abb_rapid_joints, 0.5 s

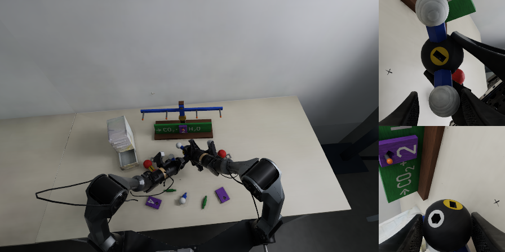R joints 35 108 -45 -7 -21 106, 368 -36 86, 64 49 -60, -58 -20 -79, 49. L joints -39 113 -37 19 -45 -82, 318 -11 88, 56 -71 -44, 1 -52 85, 43. Camera -87 -25 983, 56 -3 -83, -9 -100 -3
T_ROB_R: MoveAbsJ [34.8,108.3,-45.0,-6.7,-21.2,105.9], vmax, fine, tool0;
T_ROB_R: g_MoveTo 48.6;
T_ROB_L: MoveAbsJ [-38.7,113.4,-37.4,19.4,-44.7,-81.9], vmax, fine, tool0;
T_ROB_L: g_MoveTo 43.0;

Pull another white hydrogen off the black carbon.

T_ROB_R: g_MoveTo 4.9;
T_ROB_L: MoveAbsJ [-38.9,113.6,-38.3,19.4,-44.6,-81.3], vmax, fine, tool0;
T_ROB_L: g_MoveTo 38.9;
